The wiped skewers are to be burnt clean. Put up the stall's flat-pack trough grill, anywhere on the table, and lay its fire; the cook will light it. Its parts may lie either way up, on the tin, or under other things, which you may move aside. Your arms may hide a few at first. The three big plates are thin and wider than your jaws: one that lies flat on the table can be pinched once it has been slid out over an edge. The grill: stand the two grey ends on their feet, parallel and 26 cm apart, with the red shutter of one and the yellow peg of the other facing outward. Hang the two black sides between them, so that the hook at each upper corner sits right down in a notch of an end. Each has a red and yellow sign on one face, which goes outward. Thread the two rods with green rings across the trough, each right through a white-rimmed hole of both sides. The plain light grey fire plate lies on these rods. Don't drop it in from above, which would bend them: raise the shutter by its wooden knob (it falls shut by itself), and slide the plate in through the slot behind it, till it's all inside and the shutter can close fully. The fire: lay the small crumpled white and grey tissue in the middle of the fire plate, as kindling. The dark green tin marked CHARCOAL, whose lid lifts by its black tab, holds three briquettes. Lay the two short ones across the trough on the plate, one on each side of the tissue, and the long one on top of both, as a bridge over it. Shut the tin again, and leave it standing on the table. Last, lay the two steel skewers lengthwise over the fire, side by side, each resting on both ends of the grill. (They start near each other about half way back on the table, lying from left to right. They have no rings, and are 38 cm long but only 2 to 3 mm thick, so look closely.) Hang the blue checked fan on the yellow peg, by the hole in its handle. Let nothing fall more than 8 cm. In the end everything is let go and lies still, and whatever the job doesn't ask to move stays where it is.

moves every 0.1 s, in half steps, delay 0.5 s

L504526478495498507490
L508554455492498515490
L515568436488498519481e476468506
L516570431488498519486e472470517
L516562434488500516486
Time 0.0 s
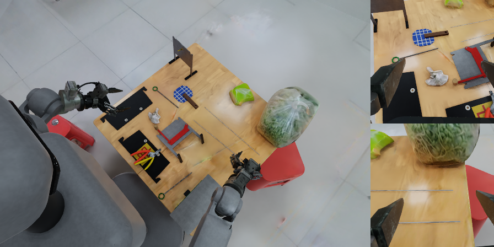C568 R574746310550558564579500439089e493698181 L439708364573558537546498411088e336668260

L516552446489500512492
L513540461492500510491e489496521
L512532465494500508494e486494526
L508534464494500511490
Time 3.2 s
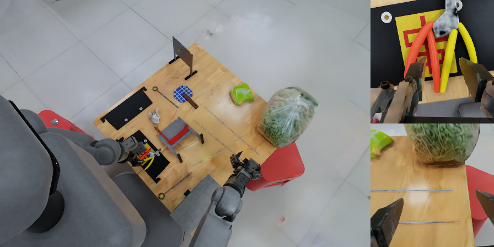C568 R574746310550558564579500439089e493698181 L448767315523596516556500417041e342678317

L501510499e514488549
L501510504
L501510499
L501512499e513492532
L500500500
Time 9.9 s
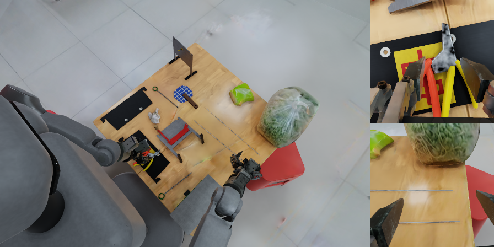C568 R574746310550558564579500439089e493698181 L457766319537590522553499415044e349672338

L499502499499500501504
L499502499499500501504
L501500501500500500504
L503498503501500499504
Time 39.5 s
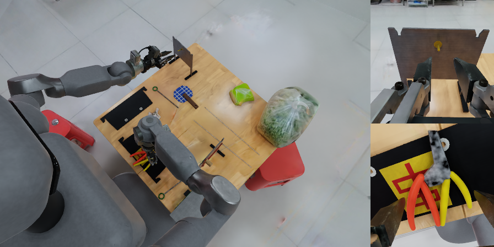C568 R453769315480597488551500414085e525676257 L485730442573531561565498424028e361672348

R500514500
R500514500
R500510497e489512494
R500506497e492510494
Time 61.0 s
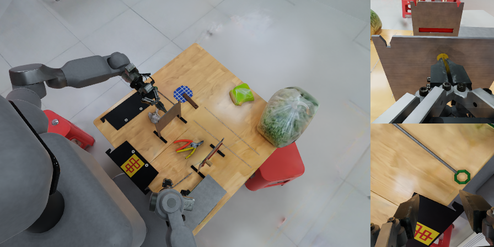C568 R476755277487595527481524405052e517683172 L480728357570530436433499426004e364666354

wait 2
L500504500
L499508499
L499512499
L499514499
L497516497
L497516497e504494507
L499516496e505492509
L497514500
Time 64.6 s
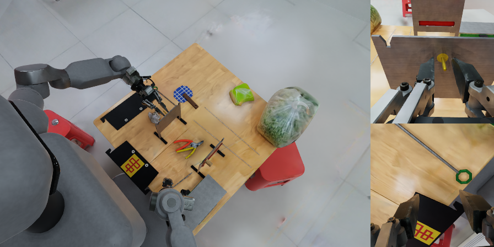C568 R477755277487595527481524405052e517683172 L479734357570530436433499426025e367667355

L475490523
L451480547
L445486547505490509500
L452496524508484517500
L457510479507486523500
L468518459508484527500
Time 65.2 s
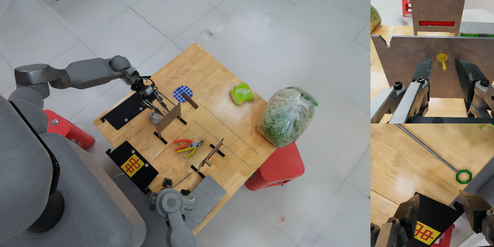C568 R477755277487595527481524405052e517683172 L479734357570530435432499426029e366666355

L467520446511484530500
L468518443514486528500
L468516443517488528500
L468518443518488526500
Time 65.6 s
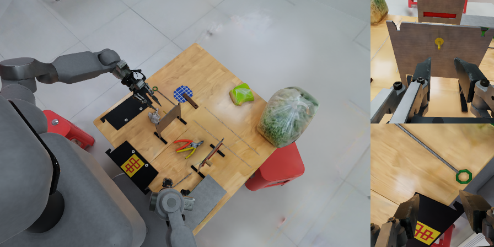C568 R477755277487595527481524405052e517683172 L469733364572538442439496421029e358658356

L468516443521490524500
L466518442524492524500
L469518442526496523500
L469516442527498521500
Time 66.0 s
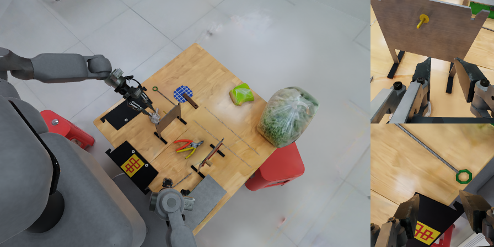C568 R477755277487595527481524405052e517683172 L462738358569559457452493413029e346642354

L468516443529500517500
L469516442532502514500
L468518443532504512505
L471518440531506510505
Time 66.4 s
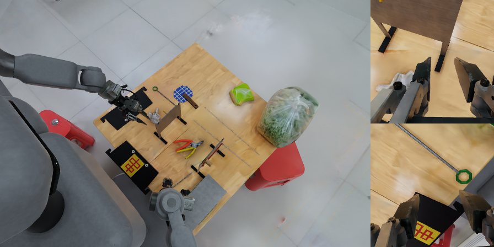C568 R477755277487595527481524405052e517683172 L455742350559577476460502408029e341629354

L468520440531508507500
L469520439531510504500
L465522443531512502500
L466522444531514499500
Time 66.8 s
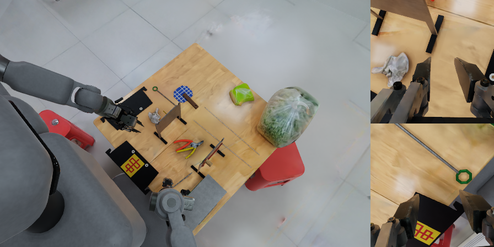C568 R477755277487595527481524405052e517683172 L449747343549587497460519410030e341626353

L460526447530516497500
L460528447527518494500
L454532455529518496500e432538394
L454530458527516494500e436534393
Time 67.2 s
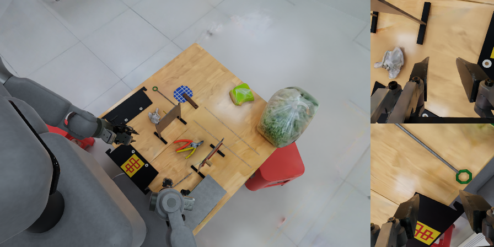C568 R477755277487595527481524405052e517683172 L443750334546587518454540421034e340633351

L448530466529516490500e452516417
L444536462525520489500
L456532467522522486500
L457532464521522484500
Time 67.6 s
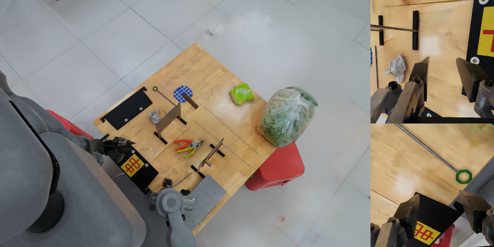C568 R477755277487595527481524405052e517683172 L439753324555578529447560439034e337641345

L458532465518522481500e483516451
L457532464517524480500e484518447
L456532472517522480500
L459534475514522479500
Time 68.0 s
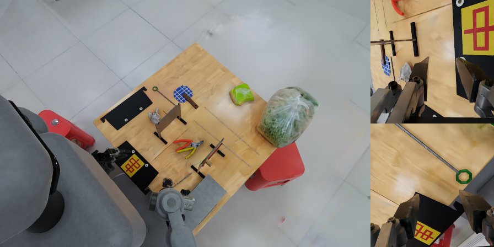C568 R477755277487595527481524405052e517683172 L433756317567565535448576460034e328646330

L464534475512522478500
L466536477511522477500
L468534480508518482500
L471532486506516486500
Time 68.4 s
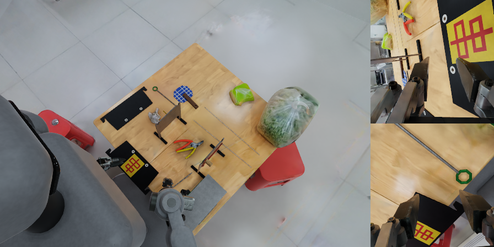C568 R477755277487595527481524405052e517683172 L427760309583547530457588479034e326650321

L479524489505512488500
L483526496505508490500e511532474
L489528499e510526475
L493532507
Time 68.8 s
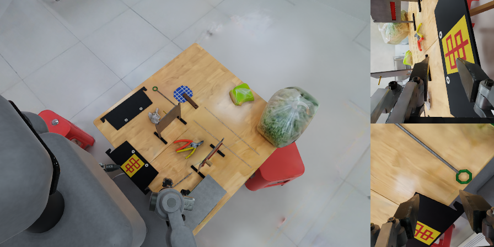C568 R477755277487595527481524405052e517683172 L422764303594529519472596492034e327658315

L497520506
L497508503
L497500503
hold
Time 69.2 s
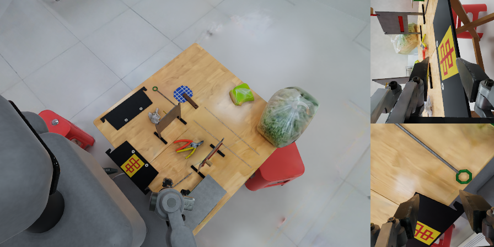C568 R477755277487595527481524405052e517683172 L419768300597520512480598496034e330666310

hold
L514504504
L532508506
L548508508
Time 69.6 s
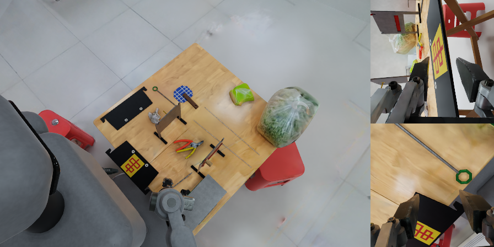C568 R477755277487595527481524405052e517683172 L419771300597520512480598497034e332669308

L551506505
L548506503
L547506504
L530504503
L513500499500500500466
L502500496500500500466
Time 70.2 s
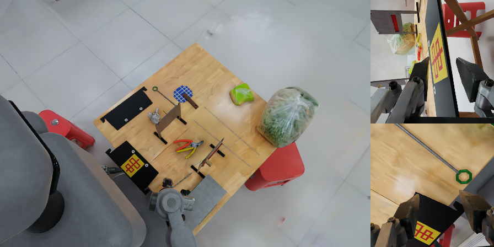C568 R477755277487595527481524405052e517683172 L425773302597520512480598497034e333670308

L500498497500500500476
L497508497500500503490
L496508498500500503490
L496508498500500503490
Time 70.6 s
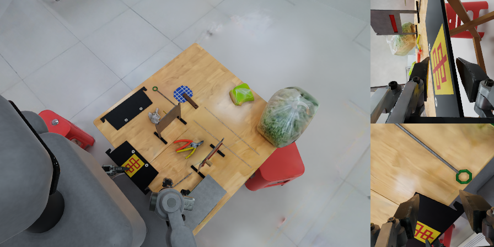C568 R477755277487595527481524405052e517683172 L432774303597520512480598497029e335673308

L496492498
L496474498
L497460500
L500454500
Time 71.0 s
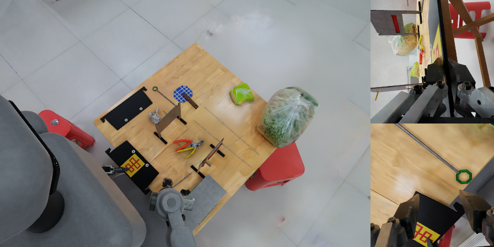C568 R477755277487595527481524405052e517683172 L432773302597519512482598497010e335672309

L501472501500500500494
L500488500
L503492503
L503494503
L503494503
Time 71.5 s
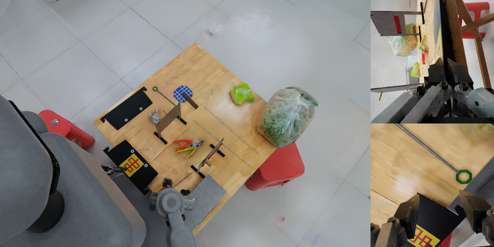C568 R477755277487595527481524405052e517683172 L432768302597520512480598497006e332668311

L503494503
L503494503
L503494503
L501494501
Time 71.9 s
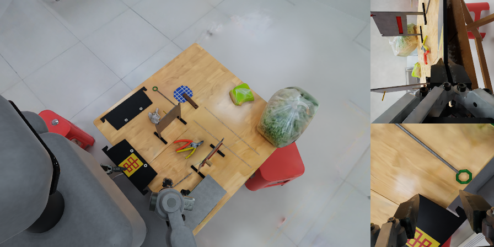C568 R477755277487595527481524405052e517683172 L432767302597521512479598497004e331666312

L503496500
L503496500
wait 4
L504464502
L507430505497500500496
L519406521493500504496
L534400534490498507496
L546390542490498507496
L548390538488500505496
L543390536488500505496
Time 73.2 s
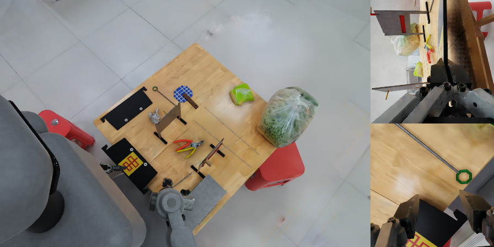C568 R477755277487595527481524405052e517683172 L432764303597521512479598497004e330664313

L543392536490500507496
L542392532488500508496
L542392532487500506496
L542392529488502505496
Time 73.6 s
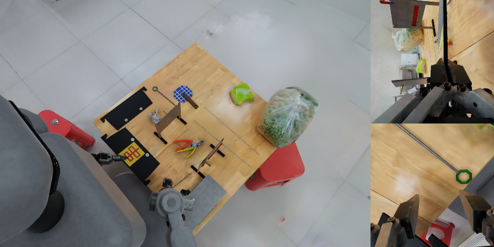C568 R477755277487595527481524405052e517683172 L438743311595527512474596491004e328645330

L542392529490502507496
L552408540485502511496e642358568
L563424549482500513496e633350531
L578446559481500515496
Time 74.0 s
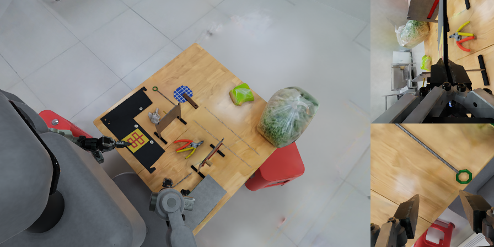C568 R477755277487595527481524405052e517683172 L445723321593534511468593483004e338623349

L586464565478500517496
L594472571478502517496
L598474570478502517496
L600486563476500519496
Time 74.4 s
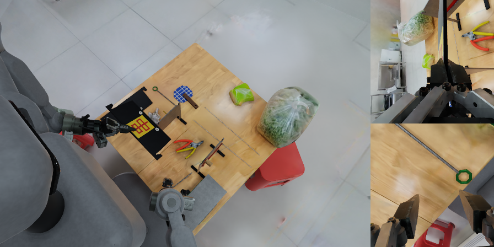C568 R477755277487595527481524405052e517683172 L454705330590542508461588472004e362596365

L601496555476500519496e541490506
L590498540479500519496e543500512
L579496534481500517496
L564494520484502512496
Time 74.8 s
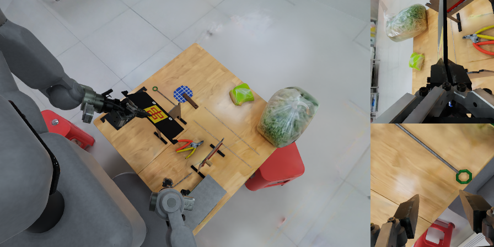C568 R477755277487595527481524405052e517683172 L470700342583556500450574455004e376575362

L550498520490500509496
L542502514488498511496
L542500508488500511496
L542496508488500511496
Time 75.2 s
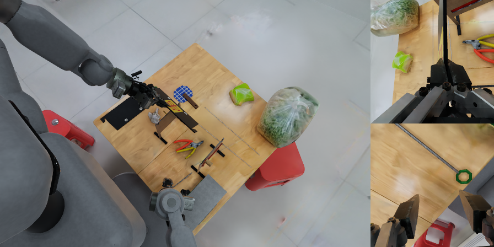C568 R477755277487595527481524405052e517683172 L487699350573567489441555442004e385571362

L541494506488500511496
L539494505488500511496e528508507
L538494503487498509496e525512507
L538496501487498509496
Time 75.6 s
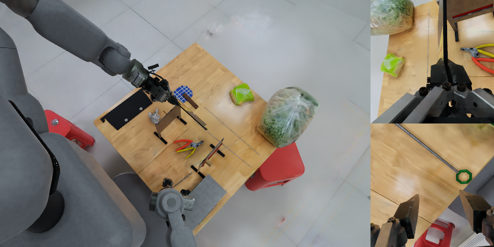C568 R477755277487595527481524405052e517683172 L496699352567572482437543436004e395570363

L537500499487500512496
L533502497488500511496
L531504499490498509496
L530510492485498513496
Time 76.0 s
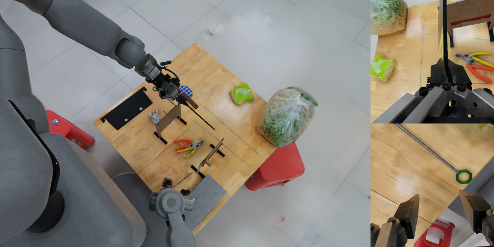C568 R477755277487595527481524405052e517683172 L503699351561575475434531432004e403570364

L533514486481498515496
L532520490484498512496e539536513
L526526493487498509496
L517540495491498505496
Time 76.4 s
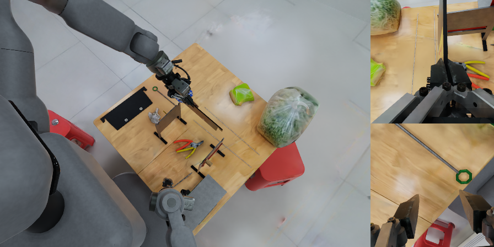C568 R477755277487595527481524405052e517683172 L509699349555577468433519428004e410572365

L510554499496500504496
L504548502
L503534503
L504514504
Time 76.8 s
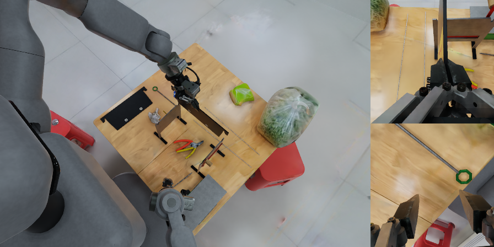C568 R477755277487595527481524405052e517683172 L514703346548578460433504426004e418577366

L503502503
L504498504
L504498504
L504498502
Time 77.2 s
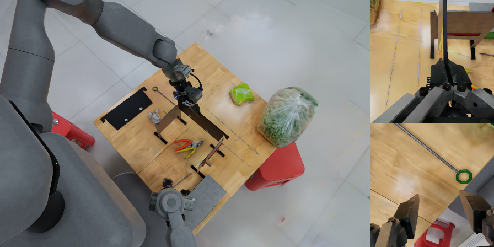C568 R477755277487595527481524405052e517683172 L516712345546578457433499426004e423584368

L504498502
Le493504504
Le493504504
hold
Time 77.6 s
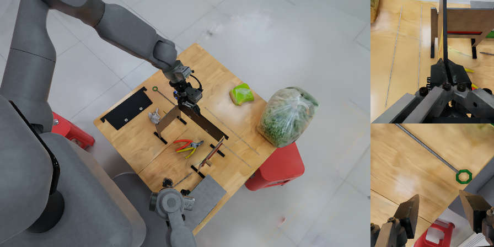C568 R477755277487595527481524405052e517683172 L516714345546578457433499426004e424585369

hold
hold
L499504501
L499510501
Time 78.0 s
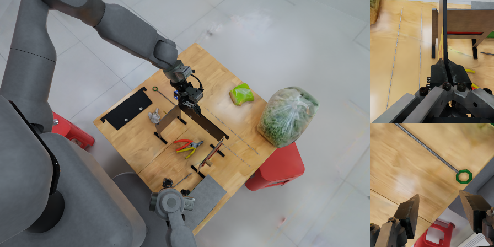C568 R477755277487595527481524405052e517683172 L516714345546578457433500426004e424585369

L497512500
L499508501
L499508501
L500512503
L499514501
L499510501
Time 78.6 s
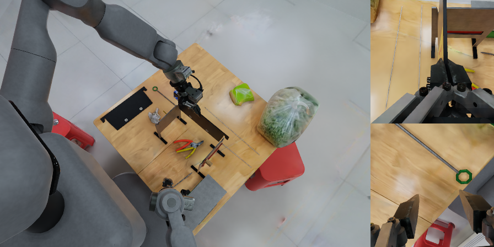C568 R477755277487595527481524405052e517683172 L516715345546577457433499426004e424586369

L499510501
L499512501
L499514501
L500510500
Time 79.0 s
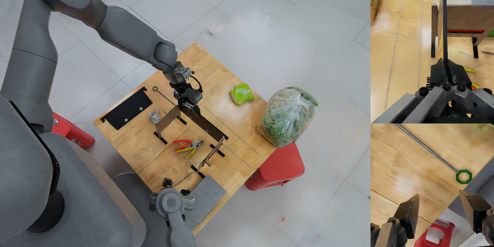C568 R477755277487595527481524405052e517683172 L516716346547577457433499426004e424588370

L500510500
L500512500
L500514500
L500510500
